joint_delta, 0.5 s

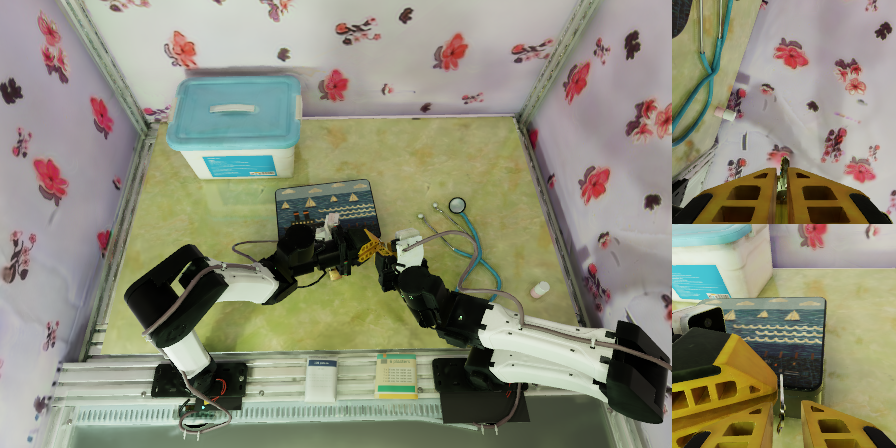R joints 61 52 22 6 38 22, 233 -102 169, 88 34 -33, 32 -94 -10, 13. L joints -48 97 36 55 23 -106, 252 -79 164, 31 -94 -11, 34 0 94, 4. Camera -152 11 960, 49 -1 -87, -2 -100 0

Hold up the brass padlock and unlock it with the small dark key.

R499501505498497498487 L500500501499499500496
